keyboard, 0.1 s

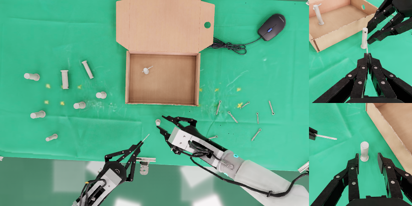R 15 837 -100, -65 69 32, 45 1 89, 34. L -60 804 -167, 62 44 65, 74 -5 -67, 2. Camera 871, -1 100 -4, 100 1 0

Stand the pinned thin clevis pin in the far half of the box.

R> a1 f1 x1 L> d1 f3 w2 x2
